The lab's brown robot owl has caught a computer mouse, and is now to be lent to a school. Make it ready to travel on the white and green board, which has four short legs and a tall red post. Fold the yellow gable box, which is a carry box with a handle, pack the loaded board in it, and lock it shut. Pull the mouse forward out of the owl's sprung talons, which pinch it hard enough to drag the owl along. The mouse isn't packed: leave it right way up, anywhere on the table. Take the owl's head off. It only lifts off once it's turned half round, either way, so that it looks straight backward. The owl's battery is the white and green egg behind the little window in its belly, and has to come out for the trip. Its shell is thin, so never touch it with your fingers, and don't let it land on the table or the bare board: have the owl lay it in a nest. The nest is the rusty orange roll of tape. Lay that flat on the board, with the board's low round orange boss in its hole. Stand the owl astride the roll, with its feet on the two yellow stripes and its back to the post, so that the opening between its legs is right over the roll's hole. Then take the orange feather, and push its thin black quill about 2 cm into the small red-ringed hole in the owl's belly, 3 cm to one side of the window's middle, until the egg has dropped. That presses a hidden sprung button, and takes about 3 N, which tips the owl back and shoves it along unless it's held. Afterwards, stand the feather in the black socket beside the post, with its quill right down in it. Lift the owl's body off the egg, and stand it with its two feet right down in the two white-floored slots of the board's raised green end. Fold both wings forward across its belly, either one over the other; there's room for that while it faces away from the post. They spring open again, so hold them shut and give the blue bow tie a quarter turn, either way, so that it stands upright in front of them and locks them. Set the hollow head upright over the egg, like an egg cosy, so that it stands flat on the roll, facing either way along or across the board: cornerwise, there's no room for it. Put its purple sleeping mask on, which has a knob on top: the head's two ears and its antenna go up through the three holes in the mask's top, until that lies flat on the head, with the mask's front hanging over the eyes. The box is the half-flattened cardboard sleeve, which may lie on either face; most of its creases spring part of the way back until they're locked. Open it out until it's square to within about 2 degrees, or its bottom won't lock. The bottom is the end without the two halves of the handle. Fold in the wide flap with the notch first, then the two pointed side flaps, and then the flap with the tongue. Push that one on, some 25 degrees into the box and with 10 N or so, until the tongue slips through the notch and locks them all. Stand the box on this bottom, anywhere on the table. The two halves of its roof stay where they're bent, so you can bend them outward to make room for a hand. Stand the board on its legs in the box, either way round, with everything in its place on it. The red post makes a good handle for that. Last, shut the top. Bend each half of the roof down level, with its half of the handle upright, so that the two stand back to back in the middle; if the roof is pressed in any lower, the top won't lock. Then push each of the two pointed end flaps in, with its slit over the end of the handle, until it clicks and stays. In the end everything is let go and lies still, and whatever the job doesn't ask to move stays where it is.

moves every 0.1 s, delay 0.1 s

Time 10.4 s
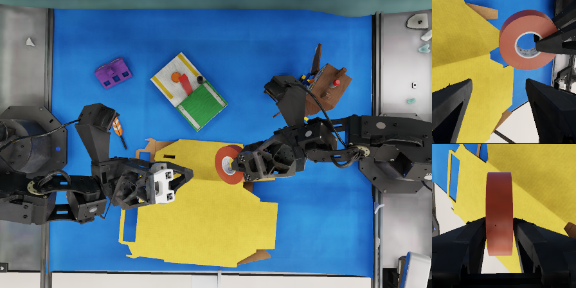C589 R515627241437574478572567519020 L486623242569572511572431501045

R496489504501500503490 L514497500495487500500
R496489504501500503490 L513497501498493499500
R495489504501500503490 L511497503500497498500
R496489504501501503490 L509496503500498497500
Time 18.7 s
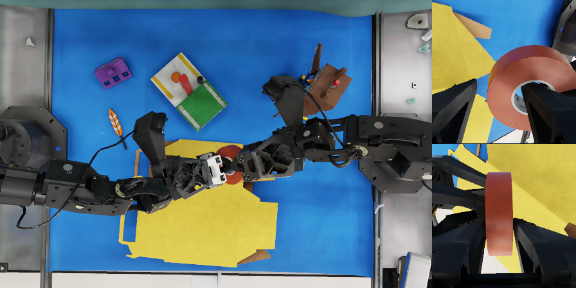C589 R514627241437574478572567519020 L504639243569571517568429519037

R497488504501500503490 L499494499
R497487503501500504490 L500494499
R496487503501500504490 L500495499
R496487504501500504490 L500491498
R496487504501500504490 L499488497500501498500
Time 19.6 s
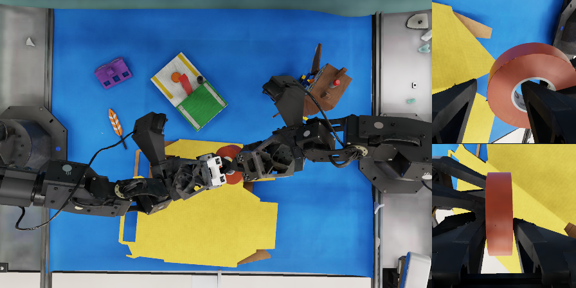C589 R514627241437574478572567518020 L504639243569571517568429518037

R497487503501500504490 L500496500
R496487504501500504490 L499496500
R496487504501500504490 L499495500
R497487504501501504490 L499496500
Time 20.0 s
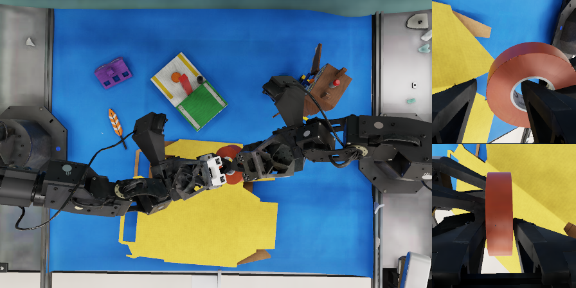C589 R514627241437574478572567519020 L504639243569570517568429519037

R497487504501501504490 L499496500
R497488504501501503490 L500495500
R497488503501500503490 L500495500
R497487504501500504490 L500495500
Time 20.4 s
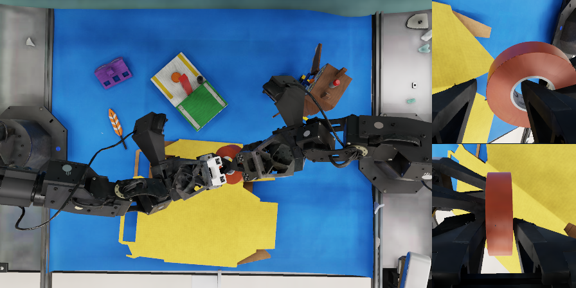C589 R514627241437574478572567518020 L504639243569571517568429519037

R497487503501500504490 L499496500
R497487504501500504490 L499496500
R497487504501501504490 L500495501
R497488504501501503490 L500495500
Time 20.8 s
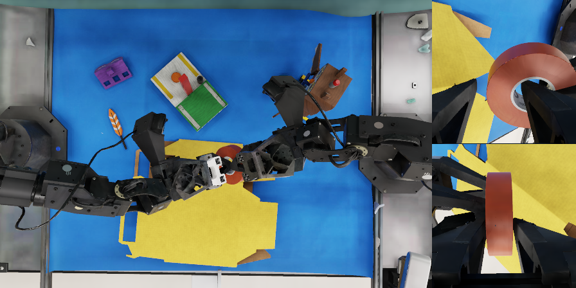C589 R514627241437574478572567519020 L504639243569571517568429519037

R497488504501501503490 L500495500
R497487503501500504490 L500496500
R497487503501500504490 L500496500
R497488503501500503490 L500496500
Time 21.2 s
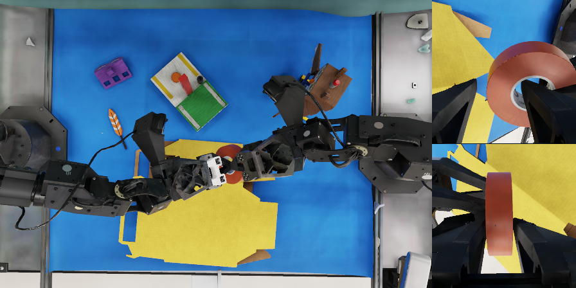C589 R514627241437574478572567518020 L504639243569571517568429519037

R497487503501500504490 L500496500500500499463
R497488503501500504490 L500495500500500499463
R496487503501500504490 L499497500500500499476
R497487504501500504490 L499497500500500499477
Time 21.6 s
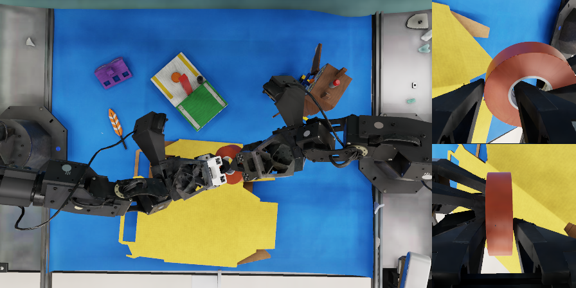C589 R514627241437574478572567518020 L504639243569570517568429519024

R497488504501500503490 L499497499500500499477
R497488504501500503490 L499497500
R497488503501500504490 L499497500
R497488503501500504490 L499498499
R497487503501500504490 L499498500
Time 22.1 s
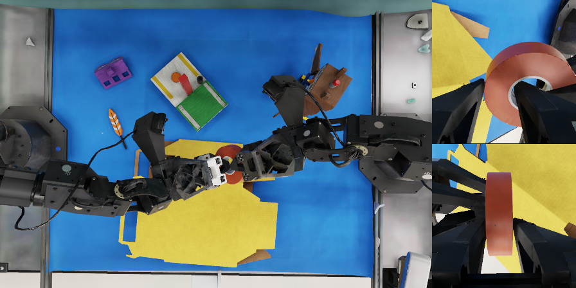C589 R514627241437574478572567518020 L504638243569570517568429519024

R497489504501500503490 L499498499
R497488504501500503490 L499498499
R497488504501500504490 L499498499
R497488503501500504490 L499498500
R497488504502501504490 L499498499
R496487503501501504490 L499498499
R497488504501500503490 L499498500
R497488503501500503490 L499498499
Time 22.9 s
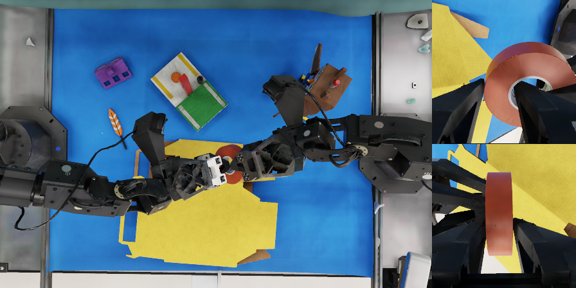C589 R514627241437574478572567519020 L504638243569570517567429519024

R497488503501500504490 L499498499
R497488503501500504490
R497488503501500503490 L499499499
R497488503501500504490 L499498499
R497488503501500504490 L499499499
R497488503501500503490
R497488503501500503490 L499498500
R497489503501501503490 L499498500
R497488503501501504490
R497488503501500504490 L499498499
R496488503501500504490
R497488504501500504521
R497488504501500504521 L499498499
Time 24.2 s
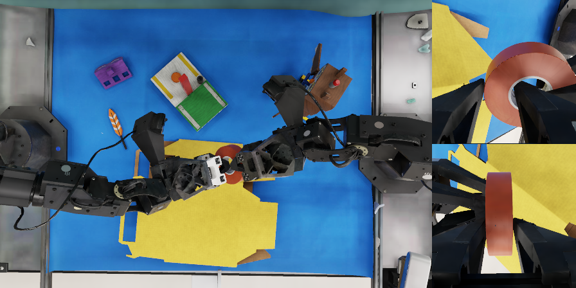C589 R514627241437574478572567518021 L504638243569570517567428519024

R497488504501500503518
R497489505501501503500
R498489504501501503500
R497489504501501503500
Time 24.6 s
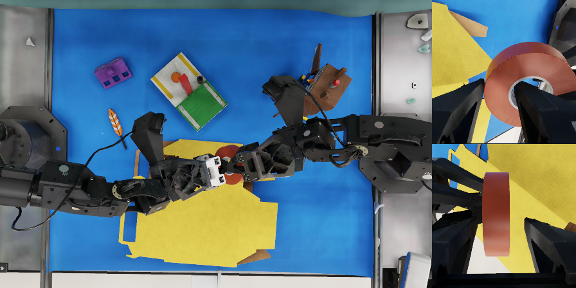C589 R514627241437574478572567518040 L504638243570570517567428518024

R497488504501501503500
R507480506501500503500
R517469508501500504500
R527467517501503501500
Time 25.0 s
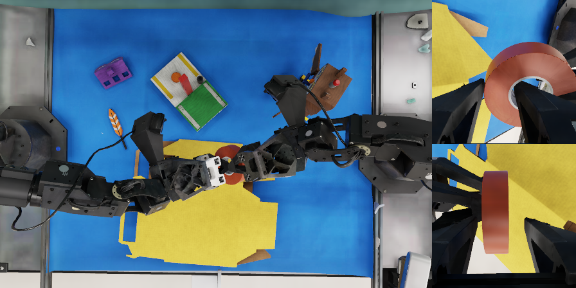C589 R516625241437574477572567519040 L504638243570570517567428518024

R532474523500506496500
R527483521500505496500
R524490521500507494500 L497486502499499499490
R524493522499509492500 L493472505499499497490
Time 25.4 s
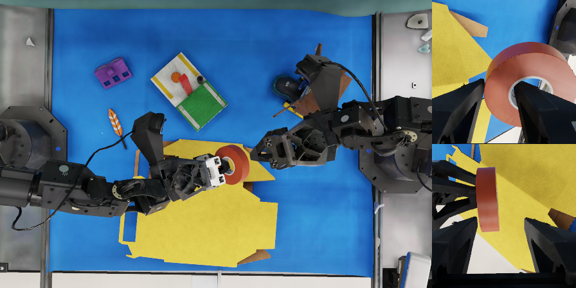C589 R525619247440577480576563514040 L503638243570570517567428519024

R525495524499509491500 L492461506499498496490
R524494526500510491500 L487460511499498496490
R523492526500511491500 L483463515499497497490
R521491524501510492500 L481466518499496498490
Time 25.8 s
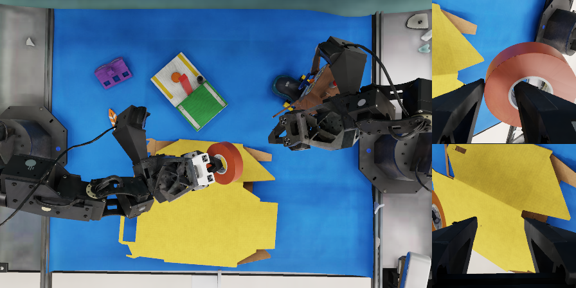C589 R533620254449585484585552503040 L499627245572568517564426520024

R520491523501510492495 L477477524499495501490
R520490523501511492495 L473486528499494503490
R519491522500511492500 L472491530499494504490
R518491522501511492500 L471498532499493505490
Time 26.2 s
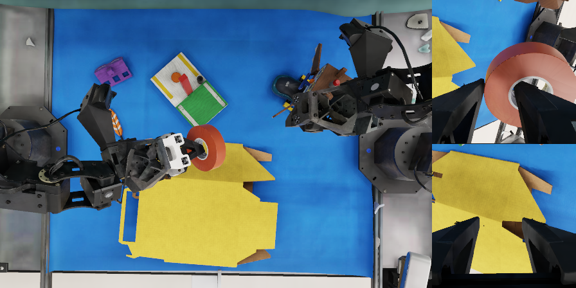C589 R540620261459591489591540492036 L490617252571568520563427525024

R519492522501511491500 L471504532499492507490
R518493521501511491500 L472508532499492508490
R517493521501511491500 L474513532498492509490
R518494521501511491500 L475517534497491511490
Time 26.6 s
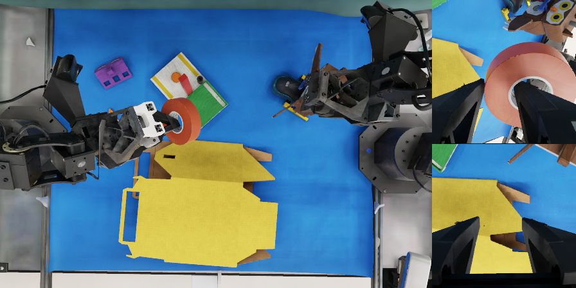C589 R547620267470595493594529480036 L480617262564573525566431531024

R517494519500511491500 L477518533497491511490
R517495520500512490500 L479522534496491512490
R518495520500513490500 L482525534495491513490
R516495519501511491500 L485524531495491512490
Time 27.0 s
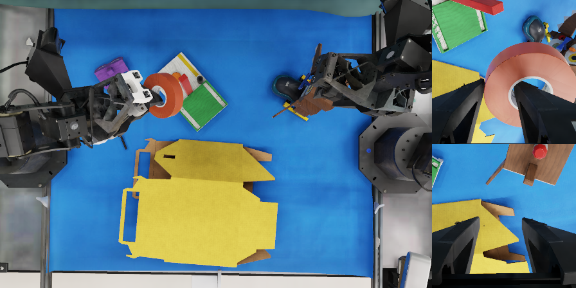C589 R553620272481598495593516467036 L472622273552581528570441540024

R517495519501512490500 L488528530494491514490
R518495520501513489500 L491531530493492515490
R516495517501511491500 L494526526494493512490
R513503515501509493500 L497525526493493511490
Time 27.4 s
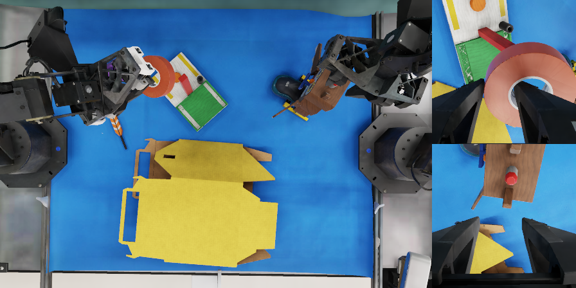C589 R558621278494600496589504455036 L466630282536590527574455551024

R510511513501508494500 L498530525491494512490
R508513511501506495500 L500527522492495511490
R506508508500504497500 L500530520491495511490
R504503505500503498500 L502533518489496512490
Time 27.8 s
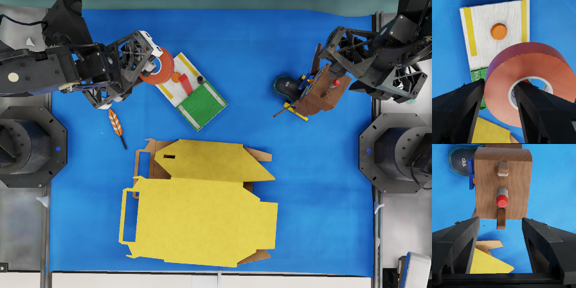C589 R560624281500600496586498448036 L464639290521596521575471559024

R504500503 L502531516490496511490
R503499503 L501533515490496510490
R503499503 L502536512489497510490
R503499503 L502534511489498510490
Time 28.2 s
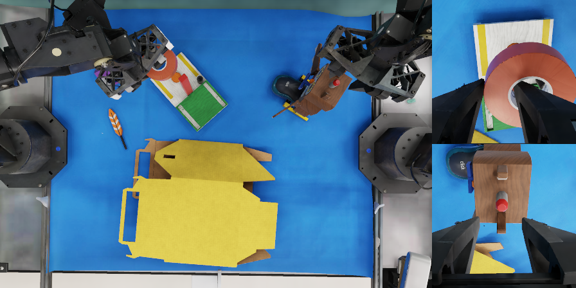C589 R561625281501600496585497447036 L464650294508599510576488564024

R503499503 L504530506492498508490
R503499503 L506526502494499505490
R503499503 L506522500495499504490
R503498503 L506518499496499502490
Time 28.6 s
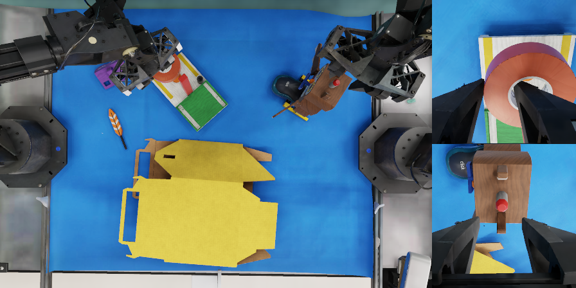C589 R561625281501600496585497447036 L465659295498600501576501565024

R503499503 L505512500497499502490
R503499503 L506509499
R503499503 L506508499
R503499503 L506508497
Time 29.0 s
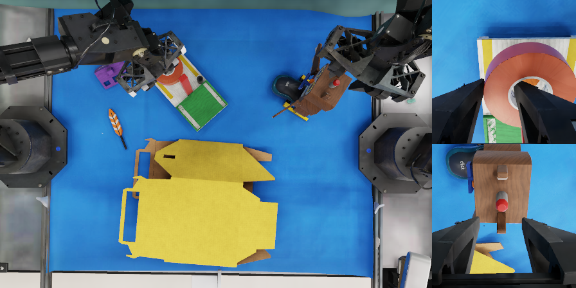C589 R561625281501600496585497447036 L466663295496600499575504566024

R503498503 L507508496
R503499503 L507508496
R503498503 L506508495
R503498503 L505506498
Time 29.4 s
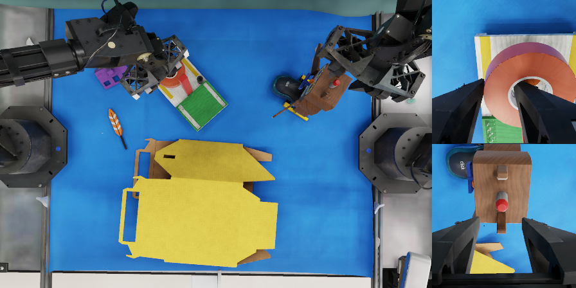C589 R561625281501600496585497447036 L467666294496600499576504565024

R503498503 L503504499
R503499503 L502503500
R503499503 L502502499
R502499502 L502502499
R502499502 L501503499
R502498502 L502502500
R502499502 L502502500
L502502500
